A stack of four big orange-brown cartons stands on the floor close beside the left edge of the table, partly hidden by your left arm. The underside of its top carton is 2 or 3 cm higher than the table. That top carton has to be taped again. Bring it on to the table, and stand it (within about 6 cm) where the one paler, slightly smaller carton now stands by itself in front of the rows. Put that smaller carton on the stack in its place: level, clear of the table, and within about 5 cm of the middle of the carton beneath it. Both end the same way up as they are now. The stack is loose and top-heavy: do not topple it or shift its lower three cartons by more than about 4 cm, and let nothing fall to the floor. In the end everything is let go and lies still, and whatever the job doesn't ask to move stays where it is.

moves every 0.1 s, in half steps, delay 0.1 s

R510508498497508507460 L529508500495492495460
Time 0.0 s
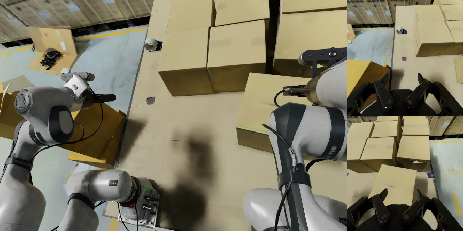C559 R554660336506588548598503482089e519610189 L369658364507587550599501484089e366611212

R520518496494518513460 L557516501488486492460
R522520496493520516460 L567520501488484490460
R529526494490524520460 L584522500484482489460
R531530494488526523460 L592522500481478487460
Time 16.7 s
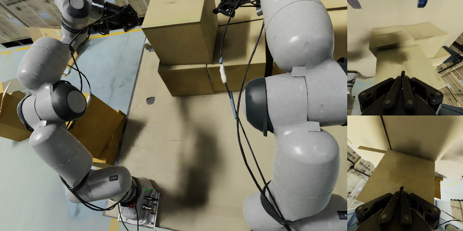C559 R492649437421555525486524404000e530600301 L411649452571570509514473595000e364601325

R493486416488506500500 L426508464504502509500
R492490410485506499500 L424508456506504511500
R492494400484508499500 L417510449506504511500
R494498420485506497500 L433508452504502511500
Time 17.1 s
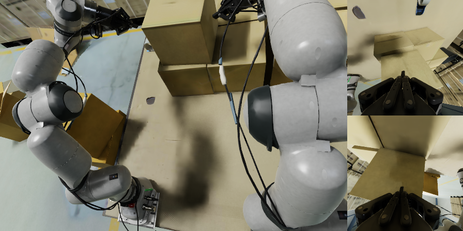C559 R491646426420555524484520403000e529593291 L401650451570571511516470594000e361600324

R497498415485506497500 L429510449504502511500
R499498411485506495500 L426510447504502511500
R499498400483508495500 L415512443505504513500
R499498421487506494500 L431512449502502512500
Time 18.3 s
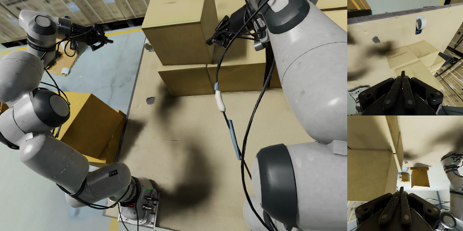C559 R481642389419556517479499402000e528583260 L364653440563576518521461590000e355594314

R444524464483508495500 L432510446504502509500
R428526465481508498500 L419512443504504511500
R445520478485508497500 L437508449502502510500
R440518483485508499500 L437508449502502510500
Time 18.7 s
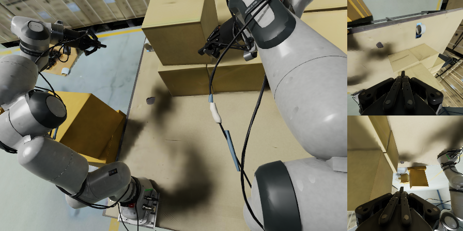C559 R472645383419558513478492403000e527583256 L354654437561577520523459588000e354593311

R434516487486510501500 L435508450504502509500
R422518485484510503500 L428510447504504509500
R437512490486510503500 L444508452502502508500
R435514489486510503500 L439508451502502510500
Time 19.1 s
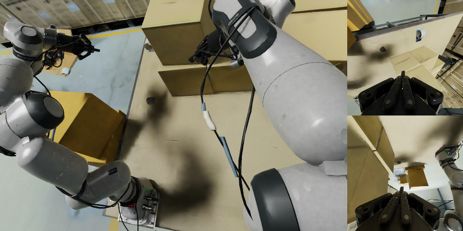C559 R463648381420558512476486404000e526582256 L346655434560577521524458587000e352592310

R431514489484510503500 L437508451504502509500
R418516488484510503500 L428508447504502509500
R435512492486508503500 L444506452504502507500
R431514493486508503500 L441506450504502507500
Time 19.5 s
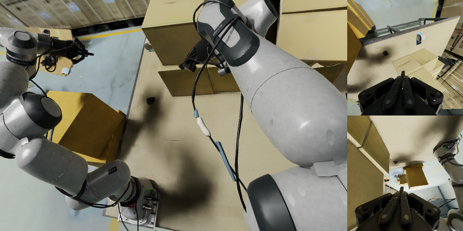C559 R451651377419558509474479406000e524583255 L335656431558578524525455586000e351592309

R428516496485510505500 L439506449504502507500
R415520494483510505500 L430508447504502509500
R433518501486508503500 L448506451502502508500
R429520500486508503500 L446506452502502508500
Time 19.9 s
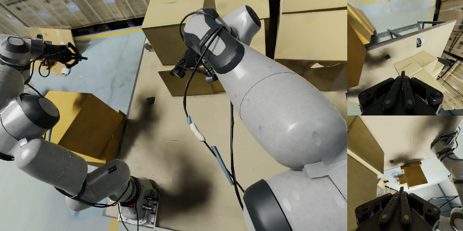C559 R441653373418557508473473408000e523583256 L325657428556579526526453584000e349592308

R423520501485508505500 L442506452504504507500
R412524499483510505500 L431508449504504507500
R431520503484508503500 L446508454501502506500
R427522502484508503500 L440510455501502506500
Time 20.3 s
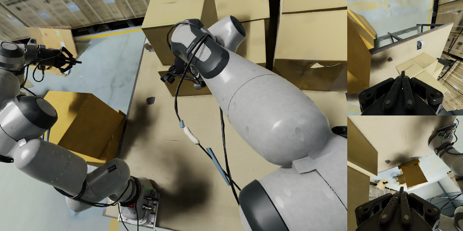C559 R432656371418556506471468410000e521583257 L318657424555579528528451583000e347592307

R421520503485508505500 L437510458504502507500
R409520502483508505500 L428512457504502507500
R424514507487506505500 L444512462501502506500
R420514508487506505500 L440512463501502506500
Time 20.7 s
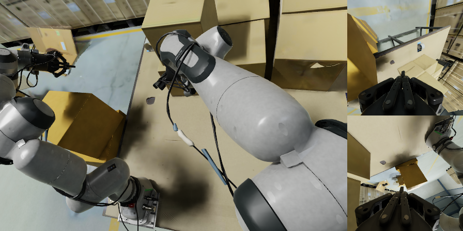C559 R421660367417556504470461413000e519583260 L307658420553579531529449581000e345592306

R414514509485508507500 L434512464503504505500
R402518507483508507500 L421512463504504507500
R419514512487506505500 L437508470501502506500
R414518511487506505500 L433508470503502505500
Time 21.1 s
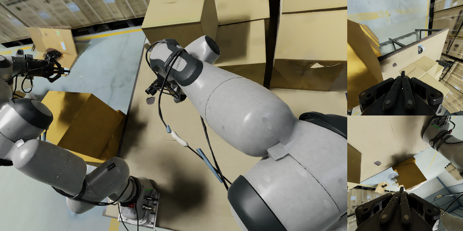C559 R411664364416554502469455416000e517584264 L298660416551579533530447580000e343593305

R411518512487508507500 L429506471503504505500
R400520510485508507500 L418506467505504505500
R417516512487506507500 L434504474
R413518511487506507500 L431506473503502504500
